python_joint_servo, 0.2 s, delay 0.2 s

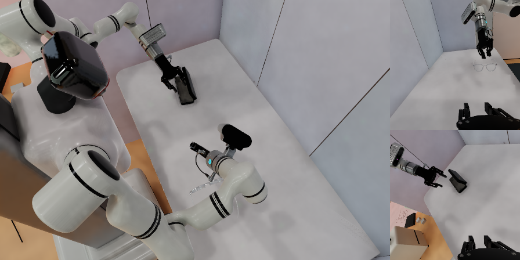R joints 21 110 -76 -87 -109 -103 155, 282 -91 155, -1 72 -69, 61 -54 -57, 25. L joints -22 -99 67 49 92 95 -66, 350 178 157, 21 -85 -49, -98 -14 -17, 38. Camera 90 -429 919, 25 45 -86, 88 -48 0
right.servo_j([0.373, 1.911, -1.319, -1.525, -1.911, -1.793, 2.710])
right.gripper.move(0.025)
left.servo_j([-0.390, -1.720, 1.173, 0.851, 1.611, 1.664, -1.160])
left.gripper.move(0.038)

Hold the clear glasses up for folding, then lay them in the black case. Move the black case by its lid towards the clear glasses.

right.servo_j([0.413, 1.867, -1.424, -1.696, -2.052, -1.842, 3.101])
left.servo_j([-0.427, -1.652, 1.203, 0.866, 1.682, 1.625, -1.101])
